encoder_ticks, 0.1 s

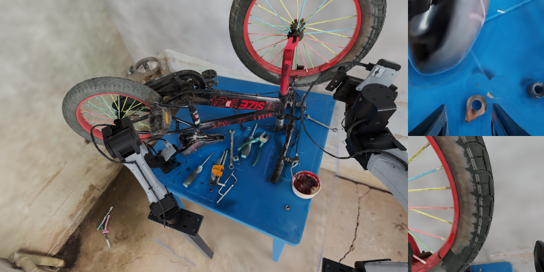R joints 25 82 68 18 24 13, 451 -177 491, 100 2 5, 3 -97 -26, 97. L joints 50 116 38 -4 40 79, 259 454 32, 56 -32 -76, -52 -85 -2, 36. Camera -149 -37 960, 50 35 -79, 36 -92 -18
2332,2987,2819,2252,2318,2201,97,2622,3363,2484,1997,2503,2952,36

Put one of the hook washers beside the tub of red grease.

2332,2987,2819,2252,2318,2201,98,2609,3402,2483,2032,2496,2929,37
